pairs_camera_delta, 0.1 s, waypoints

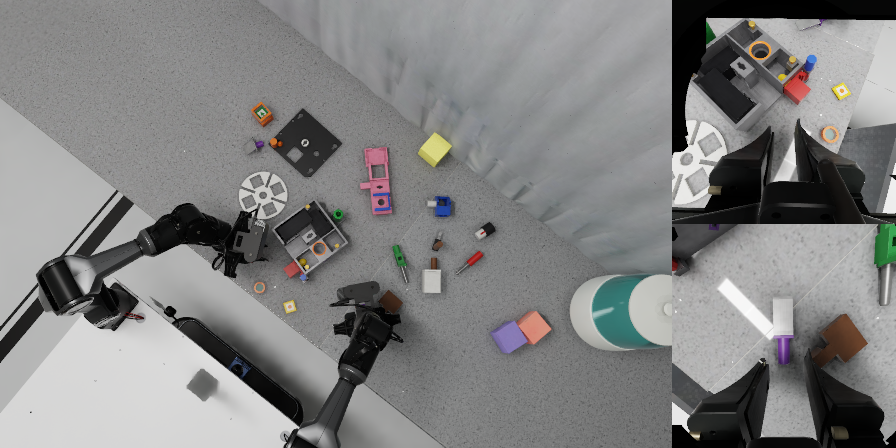R 64 212 1450, -4 -3 100, 98 -17 3, 36. L -172 63 1435, 54 26 80, -23 96 -16, 22. Camera 1503, 1 -16 -99

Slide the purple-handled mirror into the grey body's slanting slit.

R: position x=-3 y=-1 z=+20 rotation rx=-0.6 ry=+0.0 rz=+0.4 grip=-1 | L: position x=+1 y=-1 z=-1 rotation rx=-0.1 ry=+0.1 rz=-0.1 grip=-1
